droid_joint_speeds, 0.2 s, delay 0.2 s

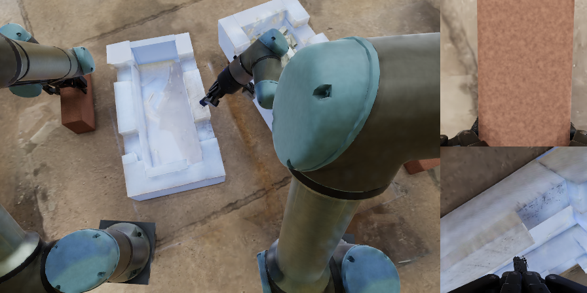R joints 97 -60 114 -139 -50 -68, 473 89 175, -17 63 -75, -93 15 34, 0. L joints 109 -47 100 -144 -90 183, 545 609 67, 0 0 -100, 29 -96 0, 77. Camera 75 0 925, 31 3 -95, 5 -100 -2

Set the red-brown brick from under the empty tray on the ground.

[0.00, 0.00, 0.00, 0.00, 0.00, 0.00, 1.00, -0.01, -0.02, -0.02, 0.08, 0.01, -0.01, 0.00]
